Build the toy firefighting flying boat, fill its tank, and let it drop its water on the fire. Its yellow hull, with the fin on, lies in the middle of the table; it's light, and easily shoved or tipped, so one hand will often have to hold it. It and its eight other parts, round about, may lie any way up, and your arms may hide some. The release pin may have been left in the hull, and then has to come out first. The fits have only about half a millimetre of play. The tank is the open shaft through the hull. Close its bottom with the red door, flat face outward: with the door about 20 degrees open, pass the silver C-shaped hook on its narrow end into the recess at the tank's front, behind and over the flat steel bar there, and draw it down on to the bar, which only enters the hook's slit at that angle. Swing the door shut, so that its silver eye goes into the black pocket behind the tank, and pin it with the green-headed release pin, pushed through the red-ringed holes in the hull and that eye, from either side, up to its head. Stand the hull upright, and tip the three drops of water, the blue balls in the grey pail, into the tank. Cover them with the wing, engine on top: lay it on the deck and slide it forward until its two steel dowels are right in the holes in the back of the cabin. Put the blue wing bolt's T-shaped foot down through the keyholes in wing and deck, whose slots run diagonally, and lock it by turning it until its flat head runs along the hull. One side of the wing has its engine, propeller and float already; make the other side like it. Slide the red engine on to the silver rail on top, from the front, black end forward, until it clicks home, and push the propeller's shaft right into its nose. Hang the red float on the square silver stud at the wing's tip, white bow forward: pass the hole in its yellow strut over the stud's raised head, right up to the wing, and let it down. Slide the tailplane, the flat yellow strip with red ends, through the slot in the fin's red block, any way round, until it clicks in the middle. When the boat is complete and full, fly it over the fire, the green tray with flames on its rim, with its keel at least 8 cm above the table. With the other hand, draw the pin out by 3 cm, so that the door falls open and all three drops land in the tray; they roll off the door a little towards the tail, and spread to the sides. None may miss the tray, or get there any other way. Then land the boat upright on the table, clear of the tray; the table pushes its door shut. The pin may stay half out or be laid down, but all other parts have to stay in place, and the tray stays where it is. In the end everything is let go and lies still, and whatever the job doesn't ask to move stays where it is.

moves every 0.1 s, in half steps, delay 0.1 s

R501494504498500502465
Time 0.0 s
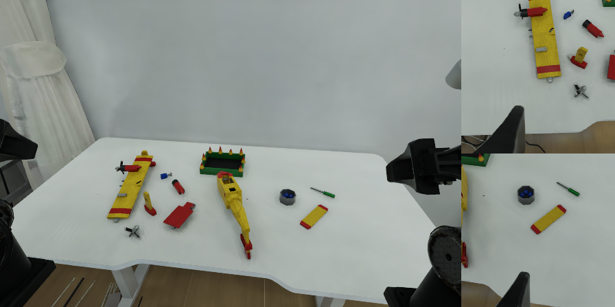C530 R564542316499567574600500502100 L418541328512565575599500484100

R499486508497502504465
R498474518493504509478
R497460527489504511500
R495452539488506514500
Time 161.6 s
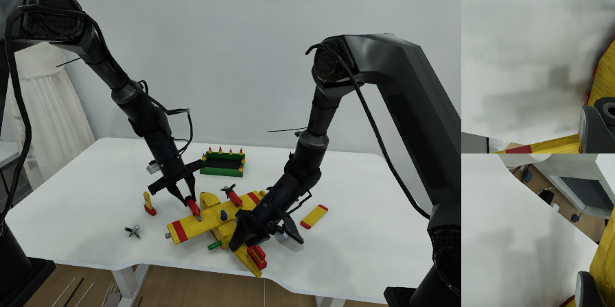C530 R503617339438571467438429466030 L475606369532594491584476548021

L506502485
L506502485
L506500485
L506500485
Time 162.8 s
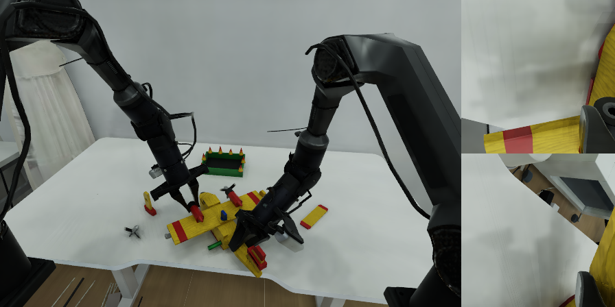C530 R503617339438571467438429466030 L477606364532594490585476547021

L503500494
L503500494
L503500494
L503500494
L503500494
L503500494
L503500494
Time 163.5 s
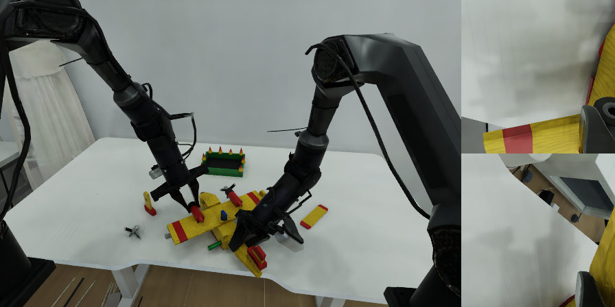C530 R503617339438571466438429466030 L477606364532594491585476548021

L501500496
L501500496
L501500496
L501500496
L501500496
L501500496
L501500496
L501500496
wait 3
L502500498500500500514
L502500498500500500513
L502500498500500500510
L492502513
L489502522506496501500
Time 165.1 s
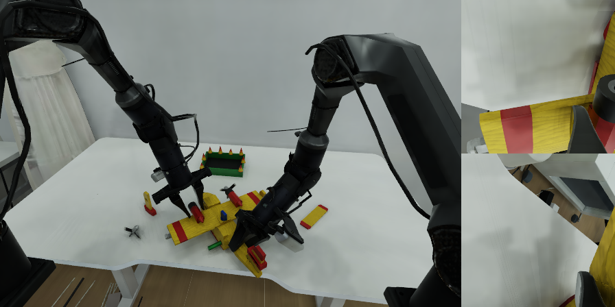C530 R503617339438571466438429466030 L479606360532594487585477547033

L490502519506496501500
L488492518
L488482514
L483464512
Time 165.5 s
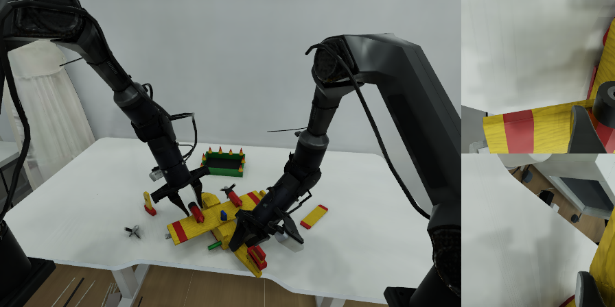C530 R503617339438571466438429466030 L478605362532594489584477549033

L479452511
L481454507
L484464502
L490480499
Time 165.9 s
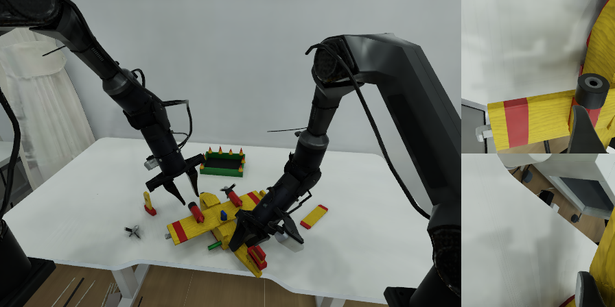C530 R503617339438571466438429466030 L475598364532594491584476549033

L496490499
L498496500
hold
hold
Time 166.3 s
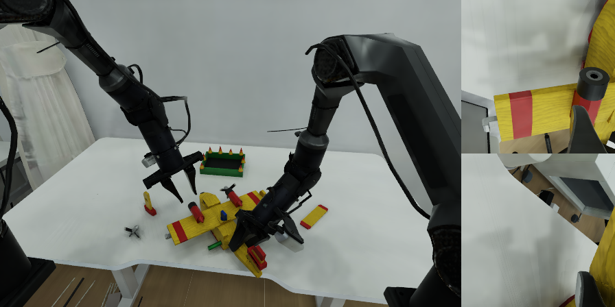C530 R503617339438571466438429466030 L475597364532594491584476549033

L494498501502506502491
L488498500504508501491
L478496501510516503495
L468496500515524504500
L460498503519530508500
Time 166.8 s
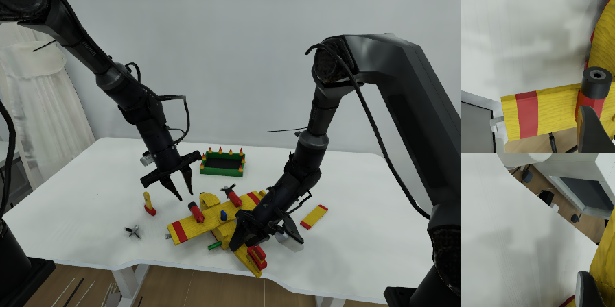C530 R503617339438571466438429466030 L472596363531595491587476543024

L458498505521534507500
L457498508521534507500
L457496508521536507500
L457496508521536509500
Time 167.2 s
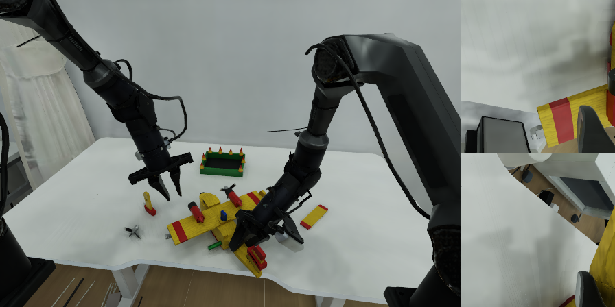C530 R503617339438571466438429466030 L465595363526596495594476524024

L459496507521536509500
L461496507521536509500
L461494507521536507500
L460494505519536508500
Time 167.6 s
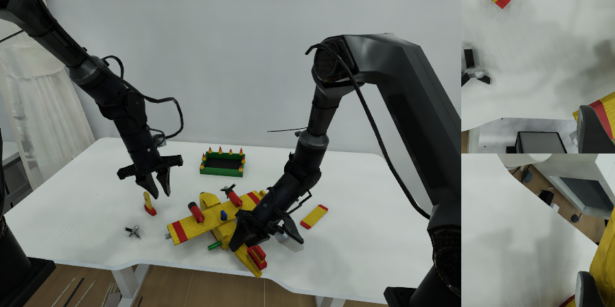C530 R503617339438571466438429466030 L458594363521598500598479502024

L462494505519536508500
L462496505519536510500
L464496505519536510500
L464496505519538510500
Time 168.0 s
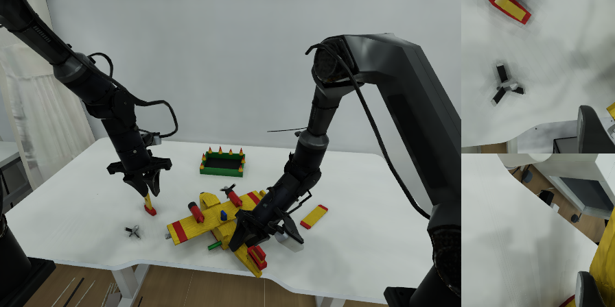C530 R503617339438571466438429466030 L452593363516599504597485482024

L466496504517538510500
L468504504517538508500
L470512504517538508500
L474520503517538508500
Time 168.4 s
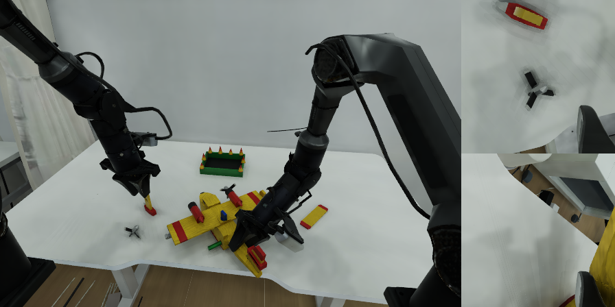C530 R503617339438571466438429466030 L446594362513599509592491462024

L476526503515538508500
L478528503515538506500
L480532501513538506500
L479534497513540506500
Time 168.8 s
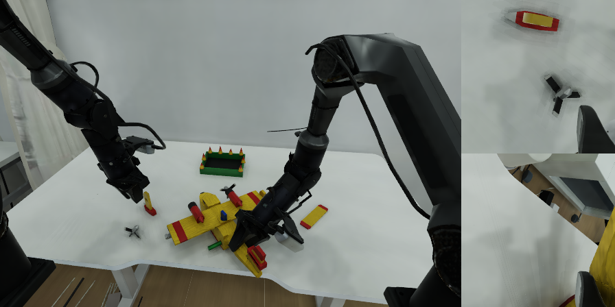C530 R503617339438571466438429466030 L442597362512598513582498443024

L479532495513540508500
L479530493513540508500
L481528492511538509500
L483528490511538507500
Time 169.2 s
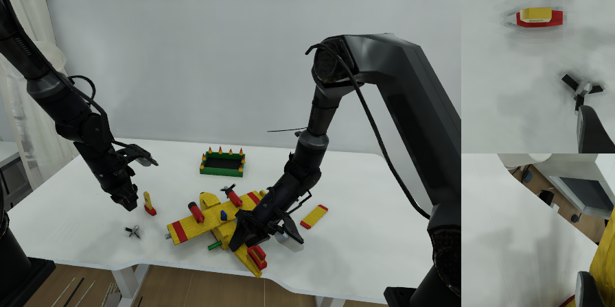C530 R503617339438571466438429466030 L439602360511598517569505427024

L483526490511538507500
L484524488511540507500
L486522488511540507500
L488520485511538507500
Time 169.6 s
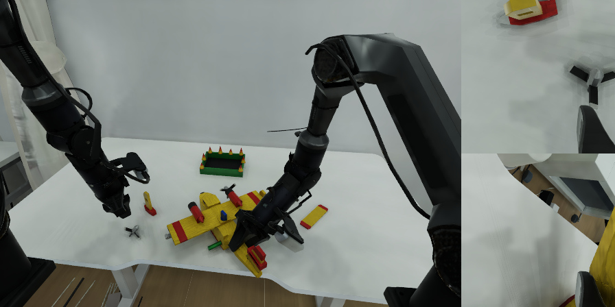C530 R503617339438571466438429466030 L436605358512597519551511415024

L488518485509534507500
L491514489507526505500
L491512489507522505500
L491512489506522503500
